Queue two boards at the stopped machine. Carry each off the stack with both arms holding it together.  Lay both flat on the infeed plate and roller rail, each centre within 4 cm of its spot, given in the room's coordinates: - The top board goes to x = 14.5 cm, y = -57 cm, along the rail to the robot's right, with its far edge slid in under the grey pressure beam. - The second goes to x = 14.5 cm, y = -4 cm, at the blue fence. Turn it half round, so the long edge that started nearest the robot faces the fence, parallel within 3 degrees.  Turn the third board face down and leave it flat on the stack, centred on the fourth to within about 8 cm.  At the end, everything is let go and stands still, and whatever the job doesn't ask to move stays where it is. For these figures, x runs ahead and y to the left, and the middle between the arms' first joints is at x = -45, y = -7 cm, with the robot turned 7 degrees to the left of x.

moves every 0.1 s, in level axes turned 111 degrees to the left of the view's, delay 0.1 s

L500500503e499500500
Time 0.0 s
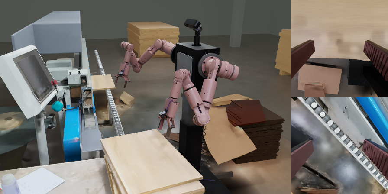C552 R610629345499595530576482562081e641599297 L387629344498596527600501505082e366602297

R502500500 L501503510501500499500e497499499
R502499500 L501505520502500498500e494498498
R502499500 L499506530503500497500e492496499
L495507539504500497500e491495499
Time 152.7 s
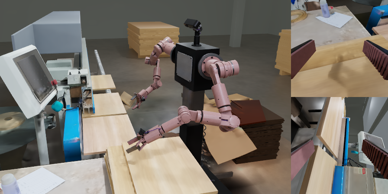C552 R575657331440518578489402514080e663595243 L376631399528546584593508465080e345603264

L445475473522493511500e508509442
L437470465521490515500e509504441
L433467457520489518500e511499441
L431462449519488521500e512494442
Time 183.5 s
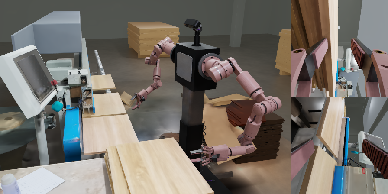C552 R575657331440518578489402514080e663595243 L352647321513501599499400501043e330583237

L502499514
L501500510
L501500510
L501500513
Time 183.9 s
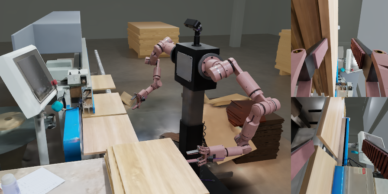C552 R575657331440518578489402514080e663595243 L353647326513501599499400501043e330583239

L502499514
L502499514
L501499510
L500495500500500500519
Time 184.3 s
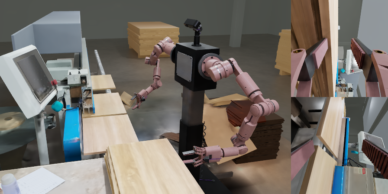C552 R575657331440518578489402514080e663595243 L353647331513501599499400501043e330583241

L499492492500500500519
L498491489500500500513
L498491489
L498491489e496491502
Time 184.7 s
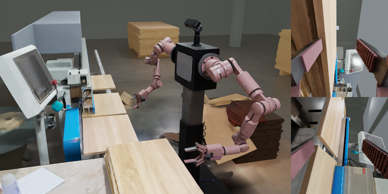C552 R575657331440518578489402514080e663595243 L353644329513500599499400501061e328581241

L499495494e497495504
L500495494500500500520
L499492491500500500520
L498491489500500500514
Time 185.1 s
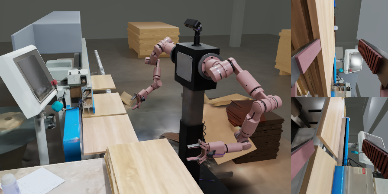C552 R575657331440518578489402514080e663595243 L352640326513500599499400500072e327578241

L498491489
L498492489
L499495494
hold
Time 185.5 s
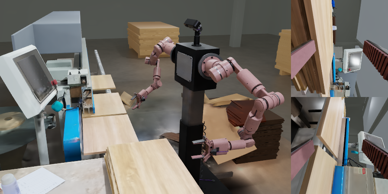C552 R575657331440518578489402514080e663595243 L351637322512500599499400500080e326575240

hold
hold
hold
hold
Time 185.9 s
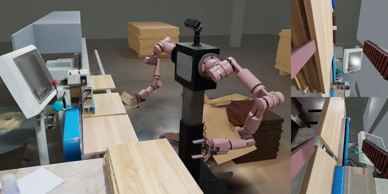C552 R575657331440518578489402514080e663595243 L351636321512500599499400500080e326574240

hold
hold
hold
hold
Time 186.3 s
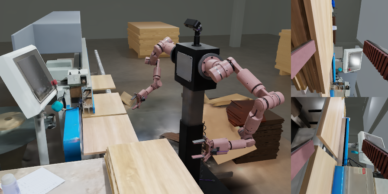C552 R575657331440518578489402514080e663595243 L351636321512500599499400500080e326574240

hold
hold
hold
hold
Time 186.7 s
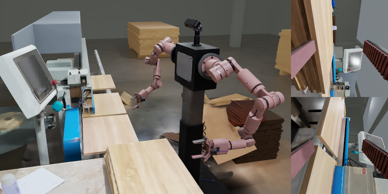C552 R575657331440518578489402514080e663595243 L351636321512500599499400500080e326574240

done
